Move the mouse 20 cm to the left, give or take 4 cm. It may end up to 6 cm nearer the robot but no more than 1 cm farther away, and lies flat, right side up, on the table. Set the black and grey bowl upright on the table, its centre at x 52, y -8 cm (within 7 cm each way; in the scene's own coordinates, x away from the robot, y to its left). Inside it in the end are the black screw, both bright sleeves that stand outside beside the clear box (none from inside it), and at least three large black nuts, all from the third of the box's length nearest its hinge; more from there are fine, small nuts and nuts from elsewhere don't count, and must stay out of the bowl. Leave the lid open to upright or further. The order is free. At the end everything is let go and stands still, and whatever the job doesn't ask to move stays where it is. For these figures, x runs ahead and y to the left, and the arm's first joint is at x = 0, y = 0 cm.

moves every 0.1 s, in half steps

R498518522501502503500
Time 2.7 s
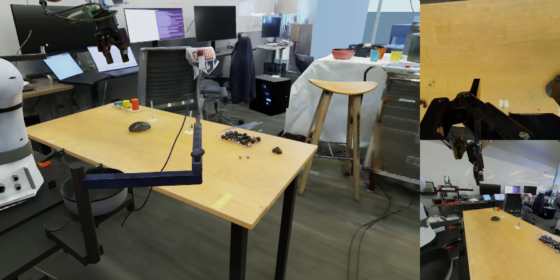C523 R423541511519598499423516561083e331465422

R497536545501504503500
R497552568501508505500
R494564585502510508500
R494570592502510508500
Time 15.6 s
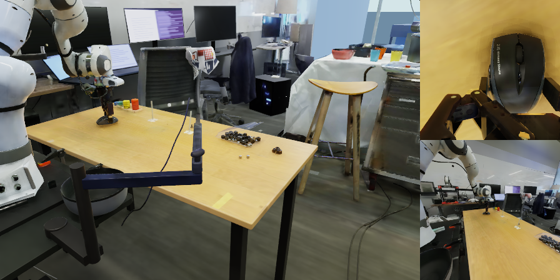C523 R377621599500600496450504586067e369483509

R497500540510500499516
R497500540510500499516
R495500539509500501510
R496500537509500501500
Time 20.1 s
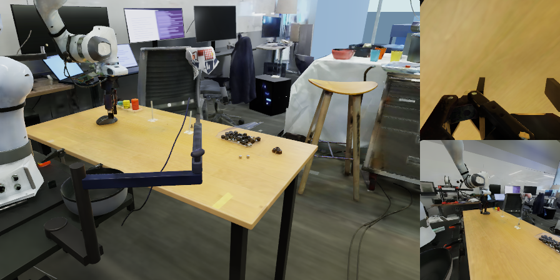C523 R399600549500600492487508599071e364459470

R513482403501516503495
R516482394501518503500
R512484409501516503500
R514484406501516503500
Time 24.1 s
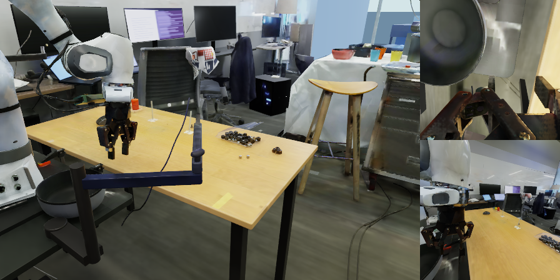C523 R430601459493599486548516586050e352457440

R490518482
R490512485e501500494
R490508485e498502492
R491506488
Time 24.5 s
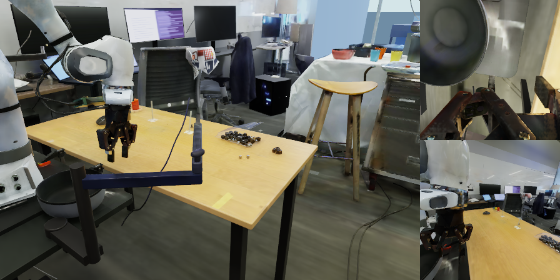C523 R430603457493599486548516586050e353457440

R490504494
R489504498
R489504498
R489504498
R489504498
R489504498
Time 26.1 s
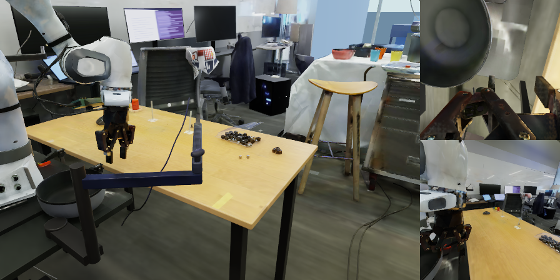C523 R429603457493599486546516588050e353457439

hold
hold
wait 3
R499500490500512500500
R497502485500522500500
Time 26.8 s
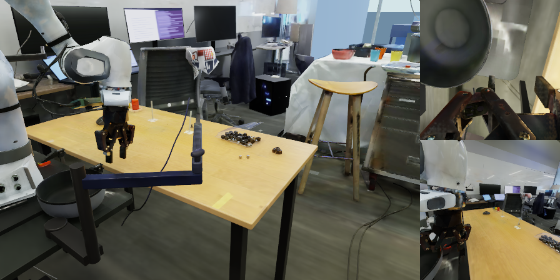C523 R429603457493599486547515587050e352457439

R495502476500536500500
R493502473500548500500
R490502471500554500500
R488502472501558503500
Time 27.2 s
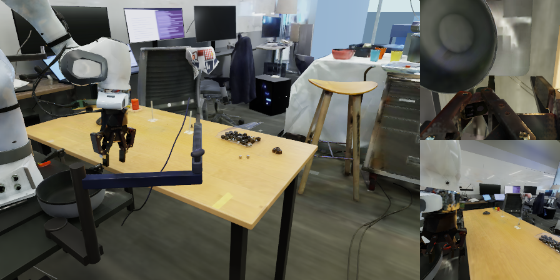C523 R429603451491599487563515577050e352457439

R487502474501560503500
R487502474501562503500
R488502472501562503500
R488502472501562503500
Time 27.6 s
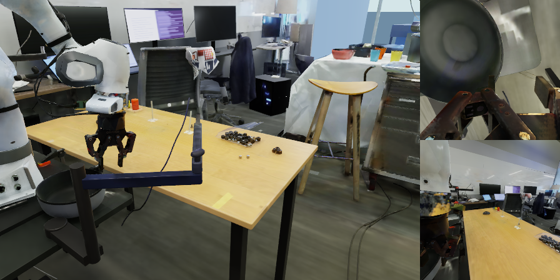C523 R428604446489599490581515557050e351457439

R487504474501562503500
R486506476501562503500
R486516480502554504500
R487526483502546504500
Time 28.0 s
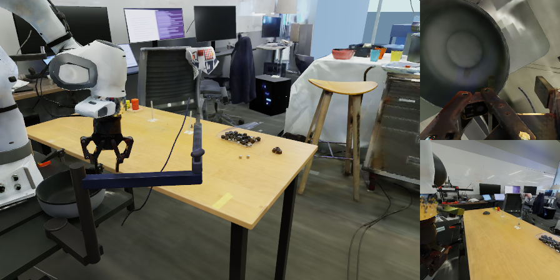C523 R426604442487599494593514535050e351457439

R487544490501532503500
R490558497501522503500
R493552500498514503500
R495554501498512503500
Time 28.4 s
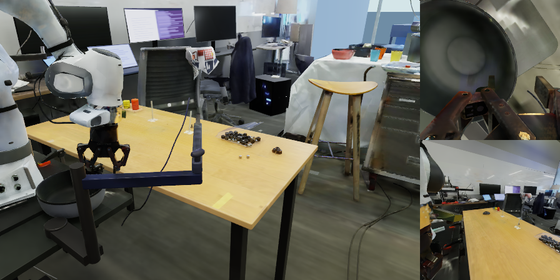C523 R424610440486599496595514528050e355457440

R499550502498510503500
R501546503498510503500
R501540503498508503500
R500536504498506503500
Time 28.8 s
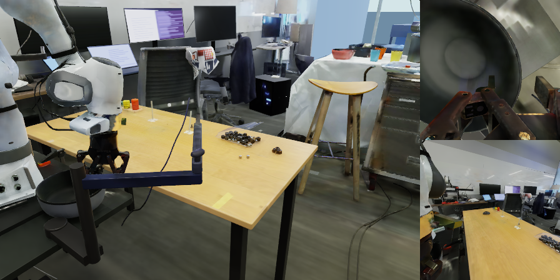C523 R423614440486599496595515526050e362457442

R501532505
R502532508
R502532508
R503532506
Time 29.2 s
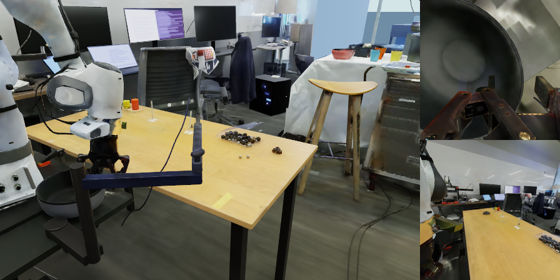C523 R423617440486599496596515525050e366457443

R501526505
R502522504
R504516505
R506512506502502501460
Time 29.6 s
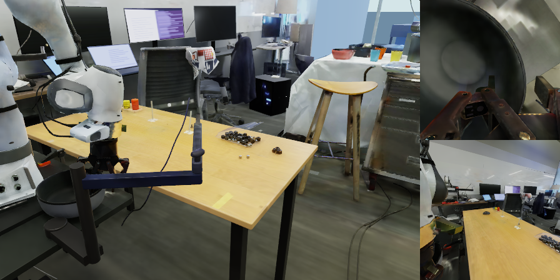C523 R422619440485599495596515525049e369458444

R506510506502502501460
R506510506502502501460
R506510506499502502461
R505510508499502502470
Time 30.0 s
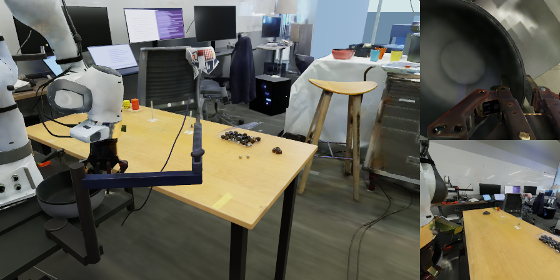C523 R423619440485599496596515525017e369458444

R505510508499502502479
R503510506499504502488
R500510504501504503494
R500510504501504503494
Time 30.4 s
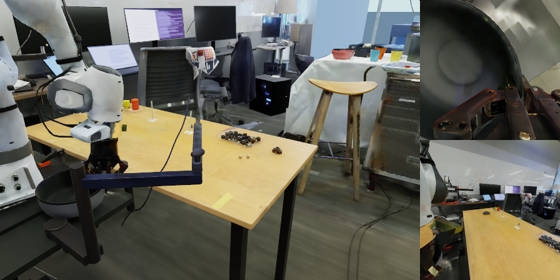C523 R423619440486599496596514525007e369458445

R500510504500504504494
R500510504
R500510504
R500510504
R500510504
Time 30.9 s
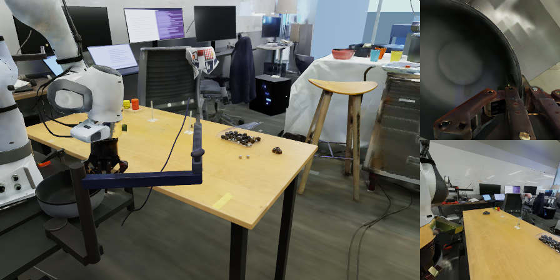C523 R423619440486599497596514524006e369458445

R501510503
R500510500
R499508497
R499508497
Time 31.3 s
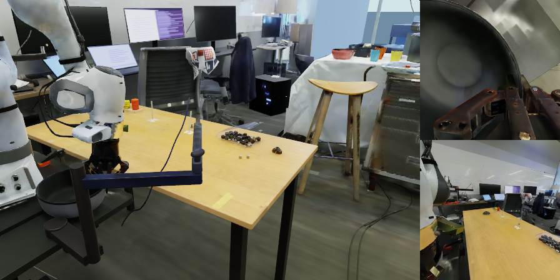C523 R423620441485599497596515524006e370458445

R499506497
R499506497
R499506497
R499506497
R499484497
R499464497
R498428499
R502396501
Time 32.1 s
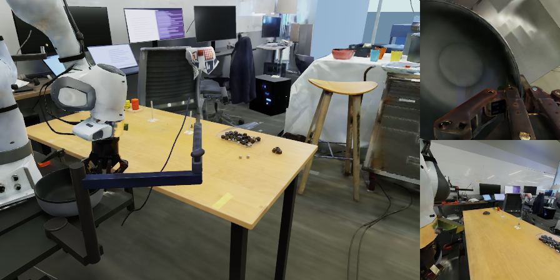C523 R422617441482598496595519525006e366458444

R508380518499494495494
R512376535501488491494
R512398558499476490494
R512424574498464492494
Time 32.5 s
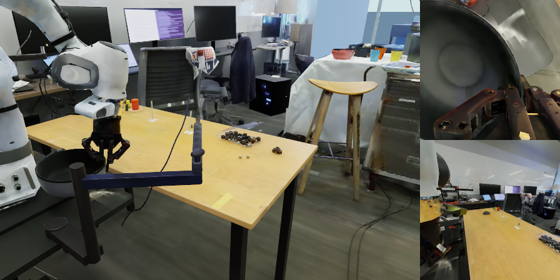C523 R424604447483599497593517533006e351457438

R508452558495470492494
R505472563495466497494
R506480569495464497494
R506484561497466498494
